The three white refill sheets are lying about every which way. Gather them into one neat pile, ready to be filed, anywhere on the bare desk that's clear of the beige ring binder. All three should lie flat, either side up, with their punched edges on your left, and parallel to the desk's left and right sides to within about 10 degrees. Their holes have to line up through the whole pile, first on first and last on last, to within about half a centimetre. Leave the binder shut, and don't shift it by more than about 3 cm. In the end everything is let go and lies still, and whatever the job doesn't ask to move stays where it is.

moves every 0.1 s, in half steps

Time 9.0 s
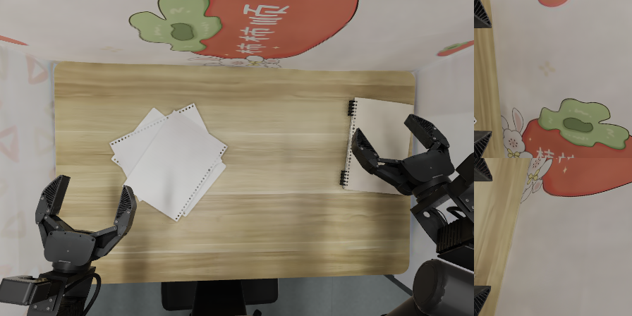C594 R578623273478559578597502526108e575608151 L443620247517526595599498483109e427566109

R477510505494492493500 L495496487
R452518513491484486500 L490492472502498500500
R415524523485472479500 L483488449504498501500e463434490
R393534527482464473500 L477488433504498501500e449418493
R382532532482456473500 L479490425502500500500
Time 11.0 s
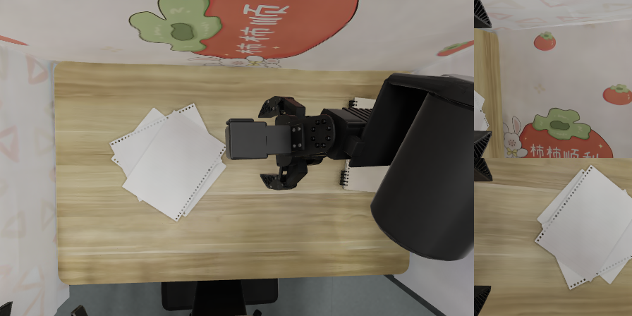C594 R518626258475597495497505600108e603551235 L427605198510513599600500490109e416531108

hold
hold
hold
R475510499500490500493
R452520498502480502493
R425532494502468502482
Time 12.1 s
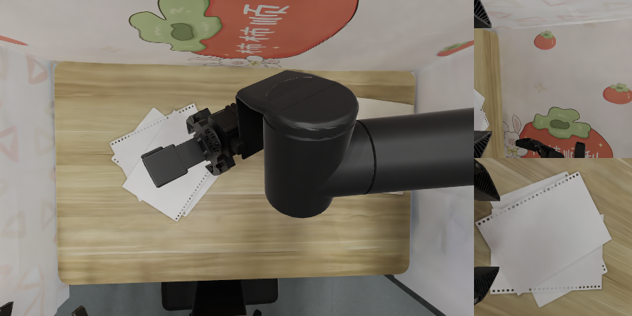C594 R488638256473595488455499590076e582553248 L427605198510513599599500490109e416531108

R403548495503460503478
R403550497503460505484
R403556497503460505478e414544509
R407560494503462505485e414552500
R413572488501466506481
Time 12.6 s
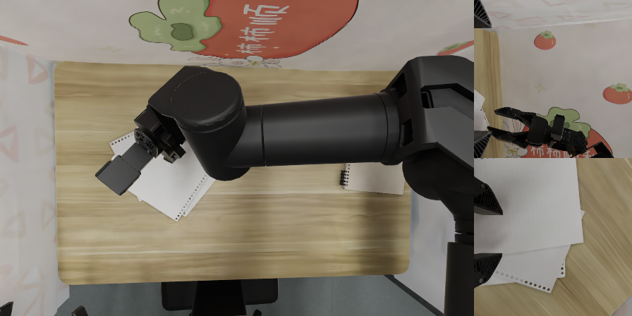C594 R460651256473594481424491565044e559561252 L427605198510513599599500490109e416531108

R423582492501470506487
R458584495500482502491
R485578495500494500500e470560476
R500560498e491554477
R500546490
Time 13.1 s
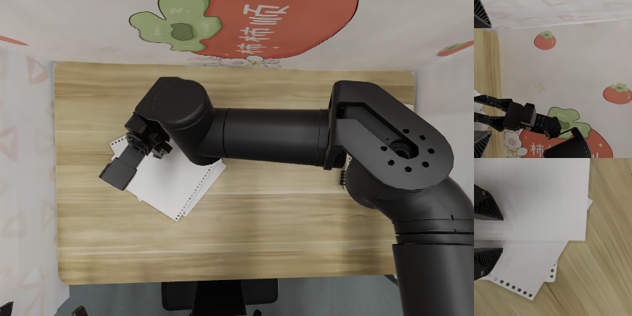C594 R452668255473594479418489556034e547572248 L427605198510513599599500490109e416531108

R499522494
R500508498
hold
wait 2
R500504500
R500506500
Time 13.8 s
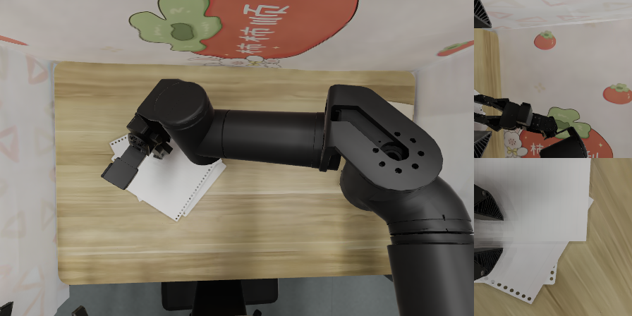C594 R451670255473594479418489556034e547574247 L427605198510513599599500490109e416531108

R502508500
R500508500
R500506500e502518491
R500506498e504522489
R499504496
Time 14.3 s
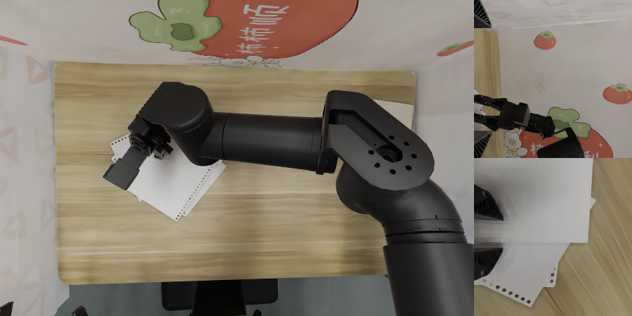C594 R451671255473594479418489556034e547577246 L427605198510513599599500490109e416531108

R500504500
R502502502
R502504502
R502504502
R500504502e502516491
R500500500
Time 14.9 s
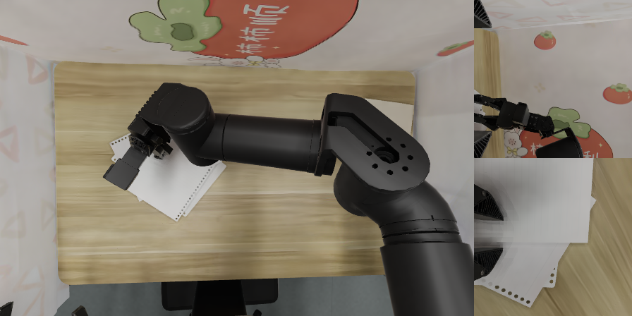C594 R451672255473594479417489555034e547578245 L427605198510513599599500490109e416531108

R500500500500500500500
hold
hold
hold
R502498500
R502498500500500500467
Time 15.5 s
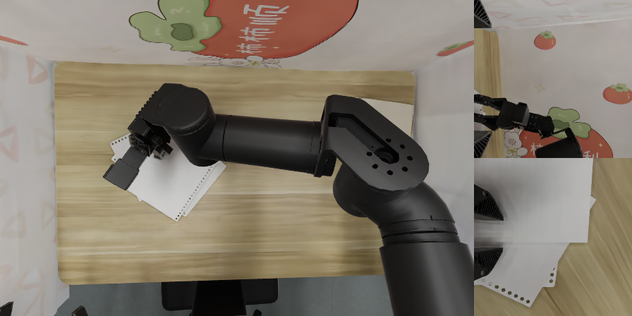C594 R451672254473594479417489555029e547579244 L427605198510513599599500490109e416531108

R500498502500500500467
R501500504500500500475
R500500502500500500493
R500500502500500500492
R500500500500500500492
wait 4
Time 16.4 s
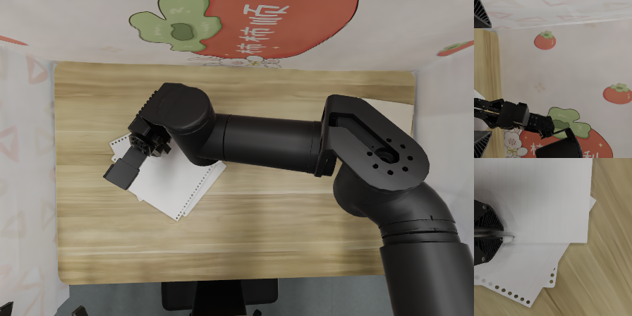C594 R451672255473594479417489555009e548579245 L427605198510513599599500490109e416531108

R504476507500512500492
R509452514500524498492
R518444517494542499492
R527452512489556498492
R538468506485560495492
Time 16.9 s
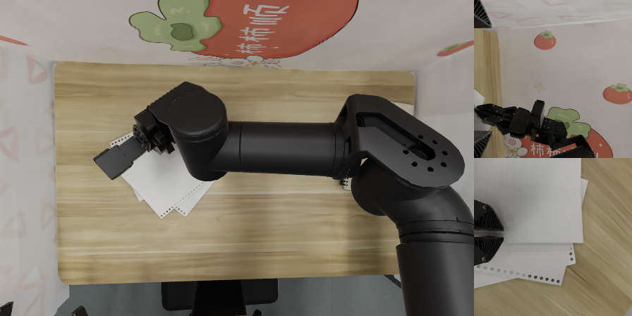C594 R457663259470594485441495581009e555579245 L427605198510513599599500490109e416531108

R536478498483558496492e529540475
R537484500483560498492e524548468
R538490494481562498492
R541490499483562498492
R541490501485560497492
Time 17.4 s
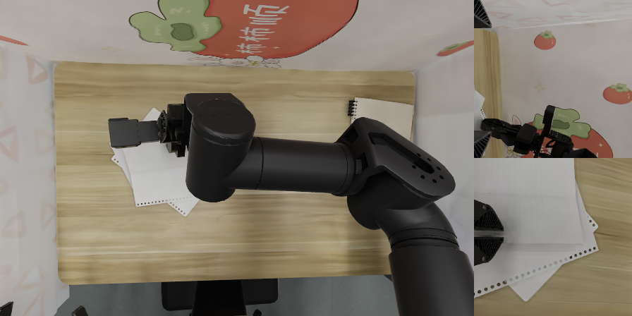C594 R469659261468594490493509599009e560588238 L427605198510513599599500490109e416531108

R543492501485560497492
R545494498487562499492
R550492505491564498492
R569488518495576495492e547500490
R587480524497590497492e559528461
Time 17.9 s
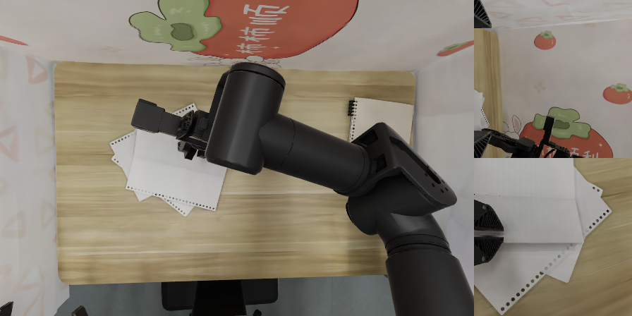C594 R476661260466594495526514596009e563592235 L427605198510513599599500490109e416531108

R603478523497602497492e581540437
R622478523497610497492e605540420
R645480526497618495492e620540404
R673488524496622491492e628536390
R687498514493616487492e624528383
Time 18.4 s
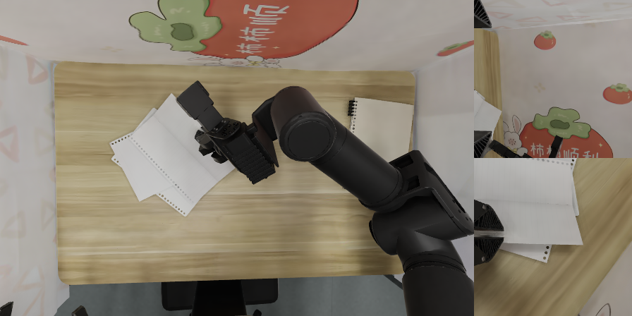C594 R494657267470593520579513559009e579597222 L427605198510513599599500490109e416531108

R688508500494598483492e608514393
R647512490500566484492
R612508496504544489492
R615514500504536489492
R619520501504528491492
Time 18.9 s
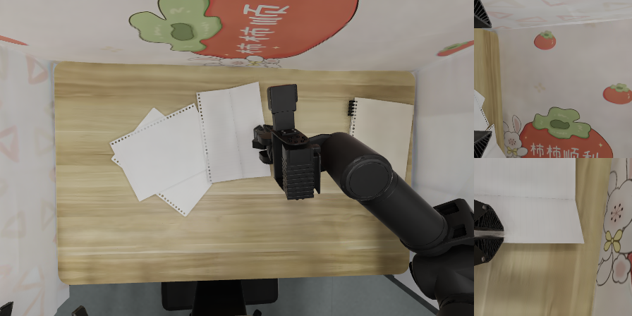C594 R530660267494595532599502512009e599597203 L427605198510513599599500490109e416531108

R616526495503522493492e570454454
R615534493501516496492e569446458
R615538493500510498492
R589540493500506498492
R567538498499506496492
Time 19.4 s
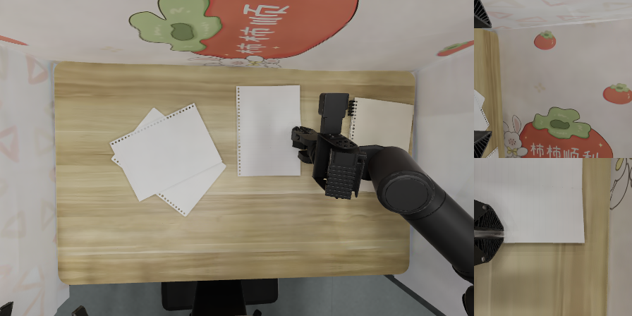C594 R554668267499594533600500502009e612586193 L427605198510513599599500490109e416531108

R534532495
R522524499
R510514498
R505506497
hold
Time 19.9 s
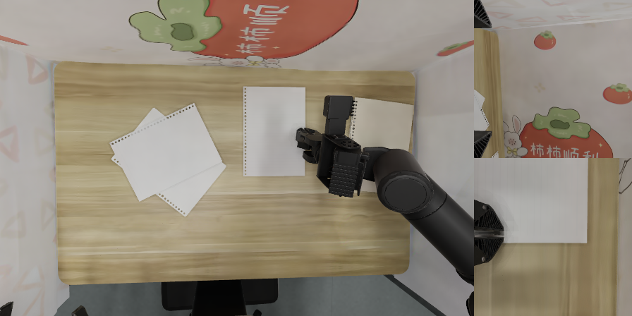C594 R558672267500594533600500501009e613586192 L427605198510513599599500490109e416531108

hold
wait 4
R500500502500500500514
R498500502500500500508
R500500500500500500506
R498498500
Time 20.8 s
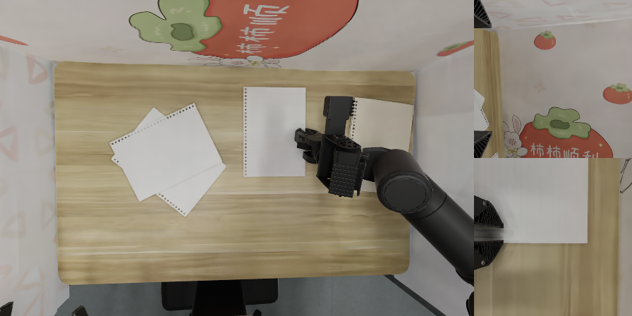C594 R558672267500595533600500500016e613585192 L427605198510513599599500490109e416531108

hold
hold
R498474500500500500509
R498450500500500500509
R467434497500512508514
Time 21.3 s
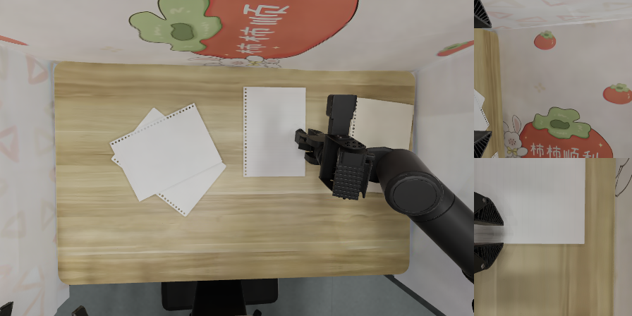C594 R557666266500595532600500498023e613585192 L427605198510513599599500490109e416531108

R434434488495524515510
R401456477492530520507
R390476475491534523500
R382488466487536523500
R382492464487538523500
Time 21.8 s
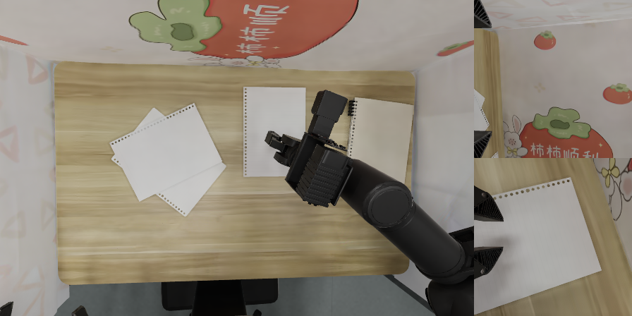C594 R536657262494596526595513471031e604596192 L427605198510513599599500490109e416531108

R380492465487538523500
R381494462484538522500e454524543
R382492466484536520500e472492588
R385488472485534516500
R385488472485534516500
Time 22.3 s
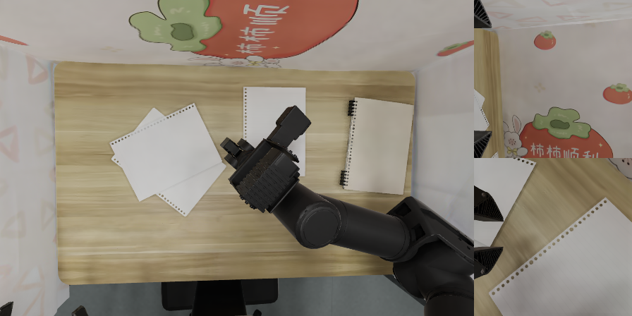C594 R504655253483597516571523434031e588602206 L427605198510513599599500490109e416531108

R385490472485534516500
R387492471483534514500
R387490471482534512500e394490578
R405490480486530509500e406492555
R421492485490524508500
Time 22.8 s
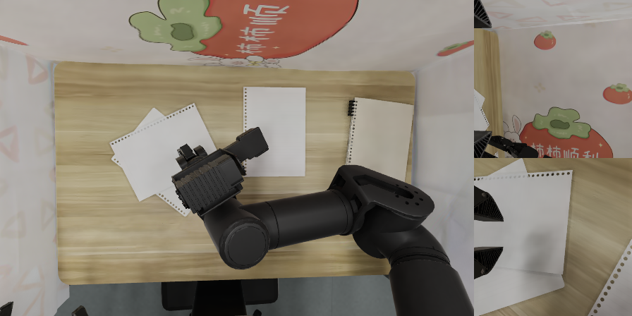C594 R478653246475597508544518412031e568601223 L427605198510513599599500490109e416531108

R459498492493512504500
R487500495e487498507
hold
hold
hold
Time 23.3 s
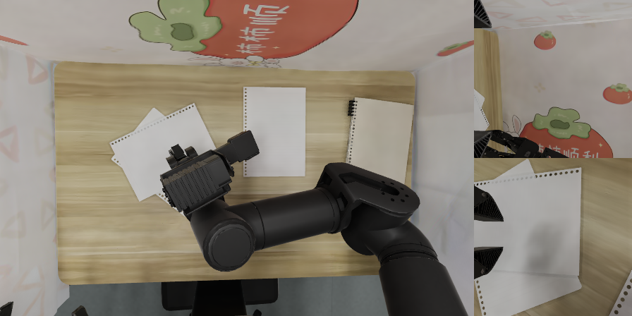C594 R475653245475597506542517411031e562601225 L427605198510513599599500490109e416531108

hold
R494514483501500496500
R489528468500500490500
R484548444498500482500e440486525
R480560439499500478500e424488519
R486560456501496485500
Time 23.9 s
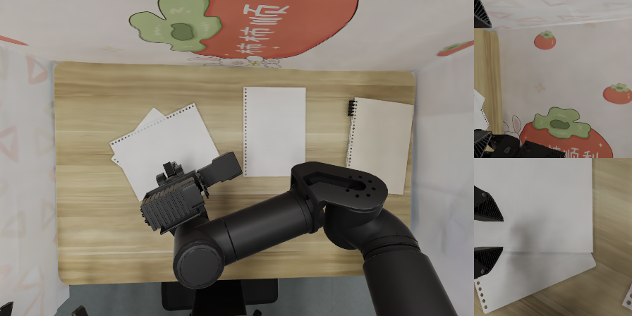C594 R472662236486599506542512410031e552600227 L427605198510513599599500490109e416531108

R493558477500498492500
R501550487
R500538490
R499522496e503504495
R502514498e503498503
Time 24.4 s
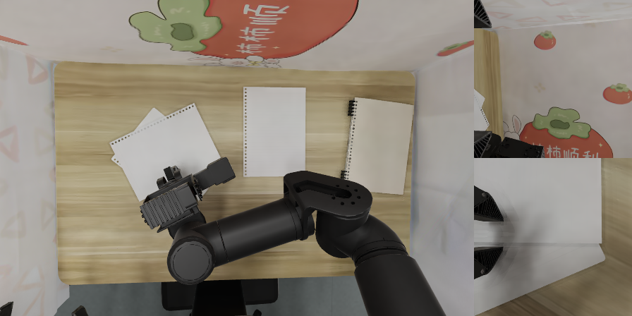C594 R471672233488599506543510410031e550603223 L427605198510513599599500490109e416531108

R500504502
hold
R500500500500500500469
R500500500500500500469
R500500500500500500477
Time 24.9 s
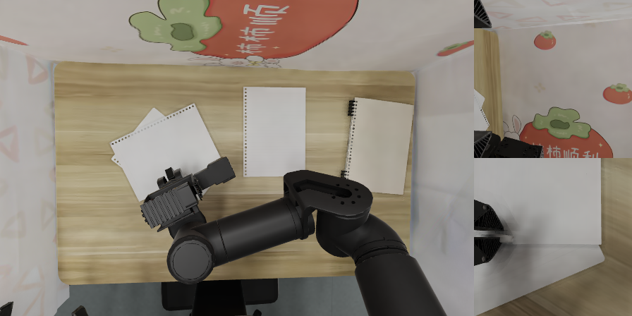C594 R471672233488599506543510410009e550602224 L427605198510513599599500490109e416531108

R500500500500500500492
R500500500500500500492
R500500500500500500492
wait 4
R507476494500496500492
R512452489
R530422498502482500492
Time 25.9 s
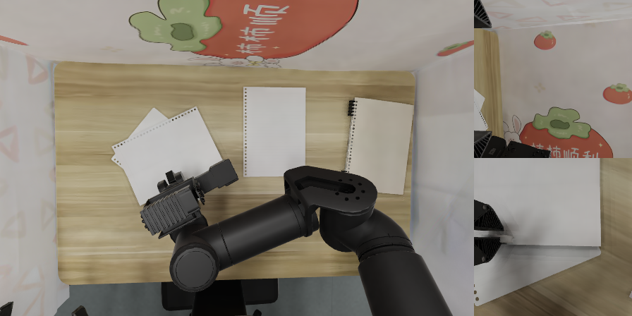C594 R474666231489599504546509412009e552599228 L427605198510513599599500490109e416531108

R544406507502470498492
R564426541503458495492e577420571
R574452566503448493492
R582474584502448491492
R578484585501450494492
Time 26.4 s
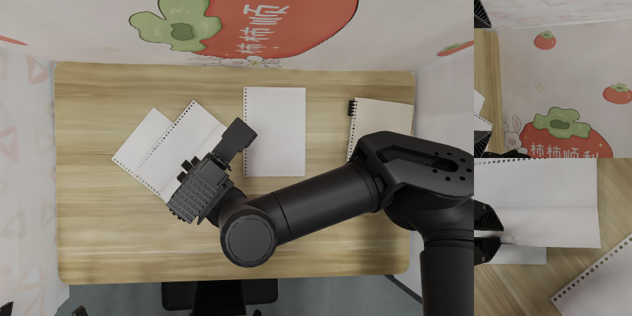C594 R488654239493600500576505435009e570584239 L427605198510513599599500490109e416531108

R584492586499448494492
R593496588499446494492e585406514
R599496587499448496492e572408509
R604496584499450496492
R609502570497458497492
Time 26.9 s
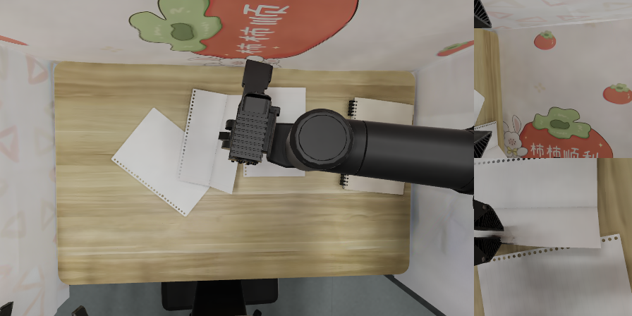C594 R512653259498600493599501484009e591565240 L427605198510513599599500490109e416531108

R612502562497464497492
R616504542499476496492
R617506530502488498492
R619514513
R620518507
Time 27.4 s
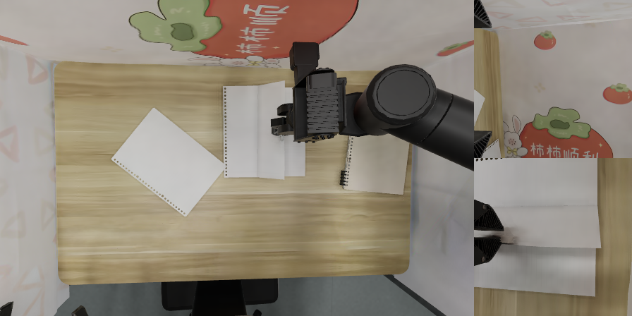C594 R540655266500600493600500501009e603558233 L427605198510513599599500490109e416531108

R595530502
R570538501e521514473
R542538495e509520484
R528534496
R512518497
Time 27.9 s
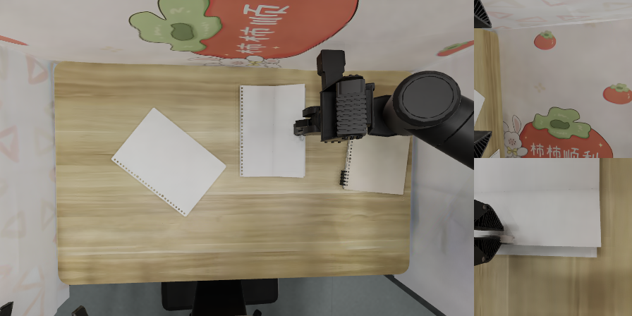C594 R553663267500600493600500500009e608559228 L427605198510513599599500490109e416531108

R506508499
R502502498
hold
hold
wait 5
R508514500
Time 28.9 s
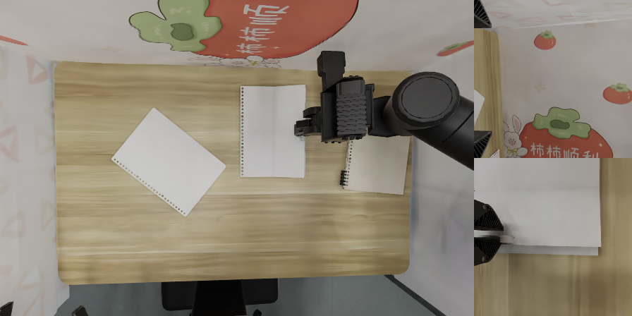C594 R554664267500600493600500500009e608559228 L427605198510513599599500490109e416531108

R515524501
R514520497
R509518496
R508518498
R508518498
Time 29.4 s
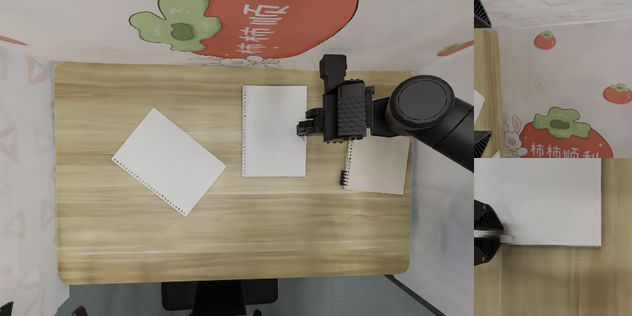C594 R557668267500600493600500500009e608561227 L427605198510513599599500490109e416531108

R503514497
R503512497
R502508498
R502510500
R500512500
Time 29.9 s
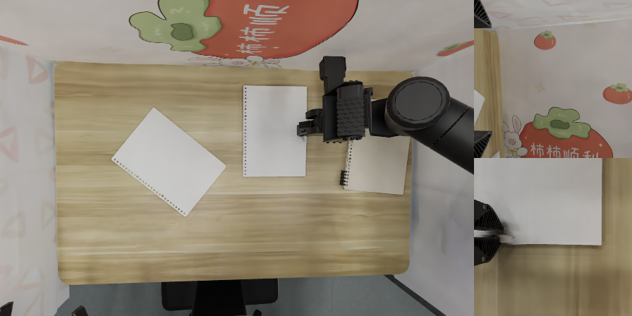C594 R558671267500600493600500500009e608561227 L427605198510513599599500490109e416531108

R502512498
R500506498
hold
hold
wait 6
R500500500500500500514
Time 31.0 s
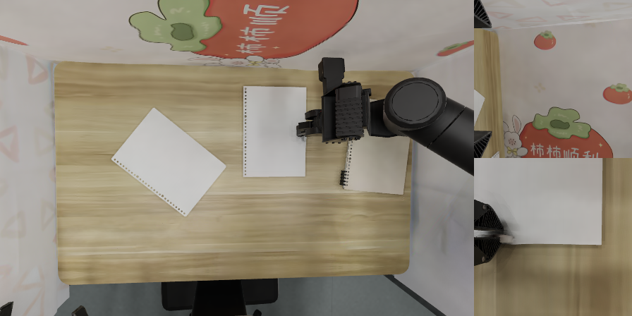C594 R558672267500600493600500500009e607562227 L427605198510513599599500490109e416531108

R500500500500500500508
R500500500500500500506
hold
hold
hold
